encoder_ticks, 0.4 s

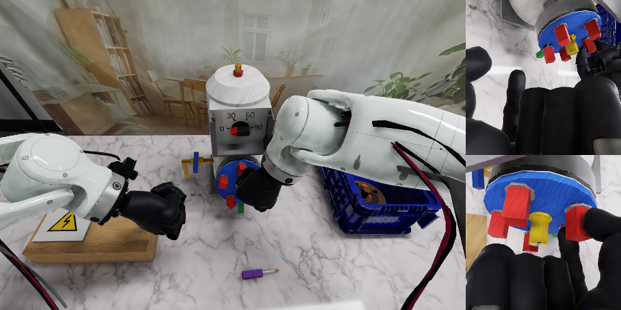R joints -10 -57 -7 -84 -146 -37 -56, 499 -82 161, 66 -26 -70, 36 -71 60, 16, tips -10 -145 194, -1 -160 185, -30 -138 95, -13 -136 83, 2 -128 80. L joints 19 -30 2 -104 133 -18 46, 436 123 179, 72 2 -69, -26 -92 -30, 29, tips -34 149 186, -23 175 182, -29 139 86, -18 136 76, 1 130 70. Camera 166 -11 624, 68 0 -73, 0 -100 0
1939,1401,1963,1093,389,1623,1413,16,-10,-145,194,-1,-160,185,-30,-138,95,-13,-136,83,2,-128,80,2261,1703,2075,868,3563,1839,2572,29,-34,149,186,-23,175,182,-29,139,86,-18,136,76,1,130,70

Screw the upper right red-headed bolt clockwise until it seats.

1814,1519,2063,1083,536,1794,1498,0,-11,-145,194,-1,-160,185,-30,-138,95,-13,-136,83,2,-128,80,2261,1703,2075,868,3563,1839,2572,32,-33,149,186,-23,175,182,-29,139,86,-18,136,76,1,130,70
